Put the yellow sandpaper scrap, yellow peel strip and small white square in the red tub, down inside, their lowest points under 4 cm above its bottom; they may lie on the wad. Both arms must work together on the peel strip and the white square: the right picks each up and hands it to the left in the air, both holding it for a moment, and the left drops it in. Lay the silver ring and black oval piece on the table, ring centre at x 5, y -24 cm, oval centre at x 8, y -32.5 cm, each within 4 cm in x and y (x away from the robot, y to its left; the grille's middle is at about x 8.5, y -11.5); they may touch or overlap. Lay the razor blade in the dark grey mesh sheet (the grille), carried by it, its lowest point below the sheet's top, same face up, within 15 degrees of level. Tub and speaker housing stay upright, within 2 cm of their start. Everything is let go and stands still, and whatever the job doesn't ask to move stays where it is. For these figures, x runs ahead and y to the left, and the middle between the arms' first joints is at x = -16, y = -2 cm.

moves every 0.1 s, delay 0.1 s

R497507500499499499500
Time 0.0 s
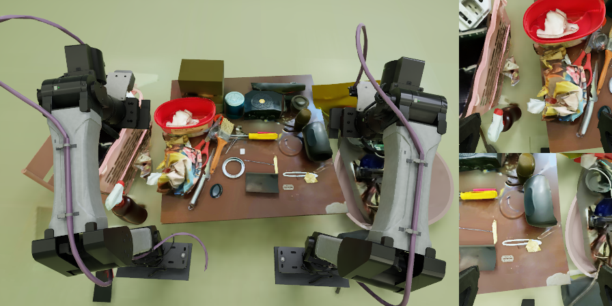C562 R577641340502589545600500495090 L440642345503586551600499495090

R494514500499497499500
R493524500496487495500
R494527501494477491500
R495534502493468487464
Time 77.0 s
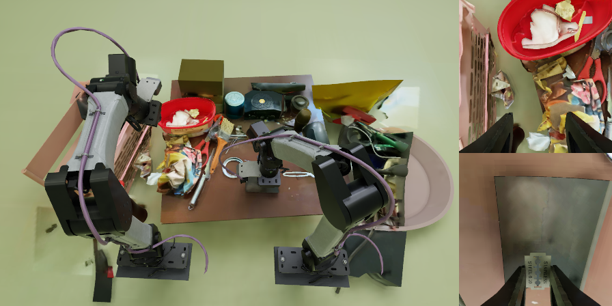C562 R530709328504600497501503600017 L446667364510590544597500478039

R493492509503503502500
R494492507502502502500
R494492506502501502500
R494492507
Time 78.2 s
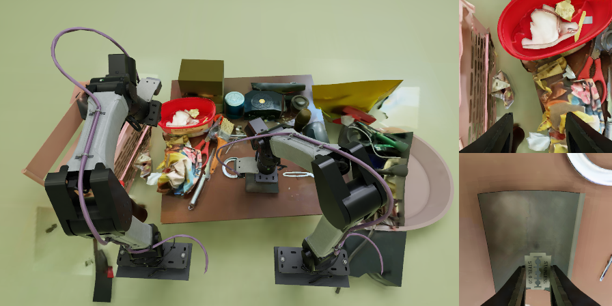C562 R528708331502600500503500600017 L446667364510590544597500478039

hold
R501507498
R501516496
R501520496
R502522496
R501517498
R500513499
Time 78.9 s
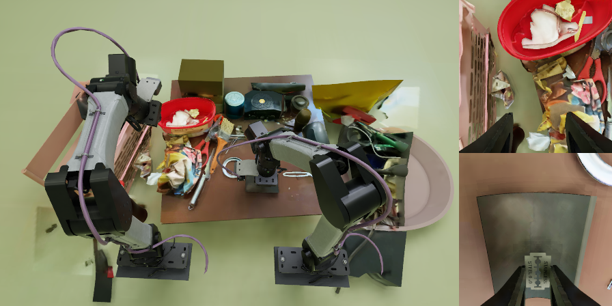C562 R528711330502600501503499600017 L446667364510590544597500478039

R501510498
R502510497
R502510496499501499514
R503510496498501499511
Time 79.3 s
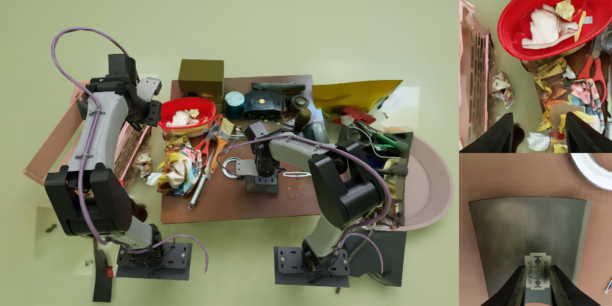C562 R528712331501600502503498600022 L446667364510590544597500478039

R502508496498500499506
R501504499
hold
hold
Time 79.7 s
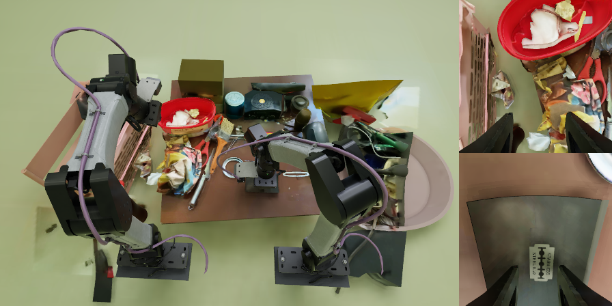C562 R528714330502600500503500600029 L446667364510590544597500478039

R499492503503500501500
R497485506506500503500
R499477503504500502500
R500471501502500500500
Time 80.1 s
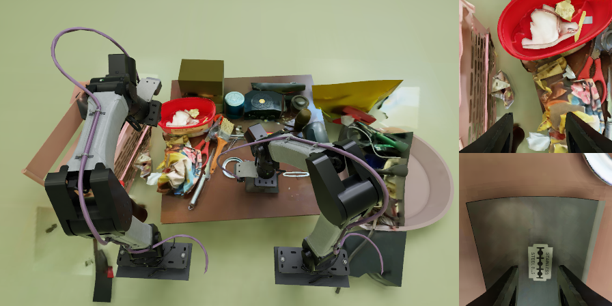C562 R528711330501600502503498600029 L446667364510590544597500478039

R492471509499509500500
R483472520499517501500
R471479535500528503500
R466489539499535504500
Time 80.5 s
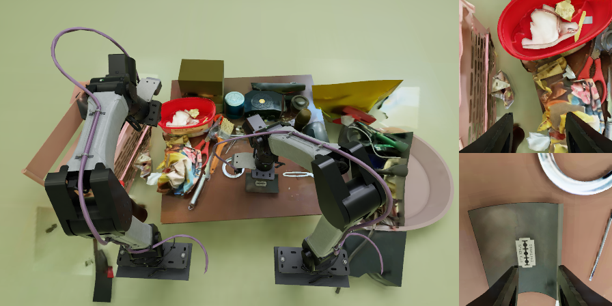C562 R523704337499600504515496599029 L446667364510590544597500478039

R465495539498538505500
R466495538499538506500
R473497530500532505500
R479500523500526504500
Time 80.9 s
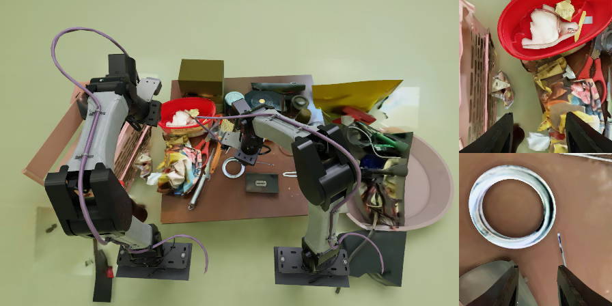C562 R512705352495600504550499587029 L446667364510590544597500478039

R487509513500517502500
R491516509500510501500
R493516507501505501500
R494514508502503502500
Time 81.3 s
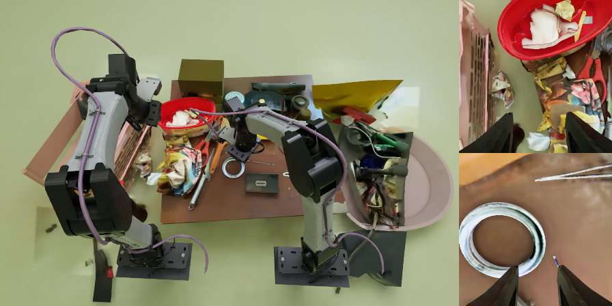C562 R511709353496600502559501581029 L446667364510590544597500478039

R496509506502502501500
R497505504
R498502504
R498501503
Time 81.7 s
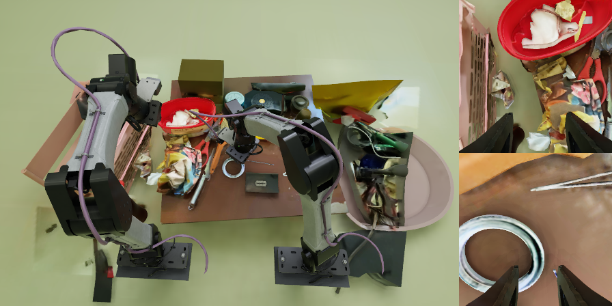C562 R510711354495600503560500580029 L446667364510590544597500478039

R499501502
R499500502
R499500502
hold
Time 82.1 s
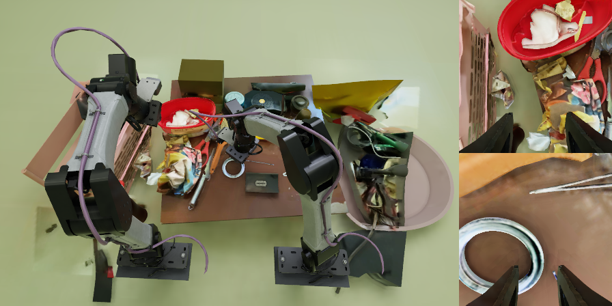C562 R510712354495600503560500580029 L446667364510590544597500478039

hold
R500499502
R500499502
R500499502
R500503501
R499508501
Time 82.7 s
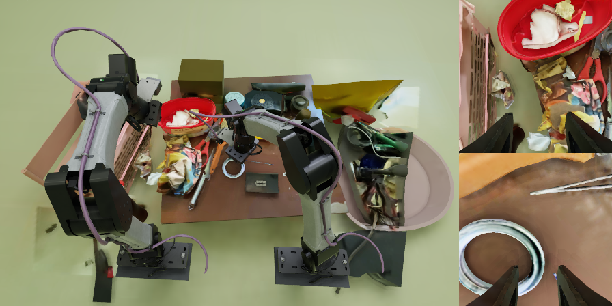C562 R510712354495600504560500580029 L446667364510590544597500478039

R499511501
R500513499
R502510498
R502508498
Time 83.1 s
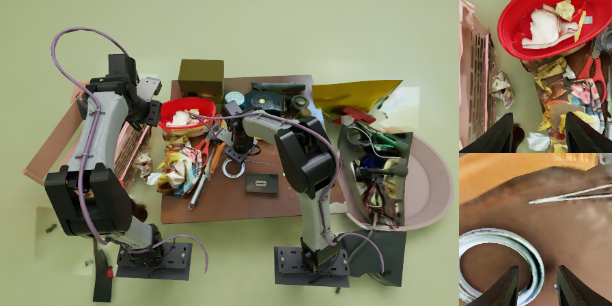C562 R509715355495600504560500580029 L446667364510590544597500478039

R502505498
R502504498
R503504497
R503504497
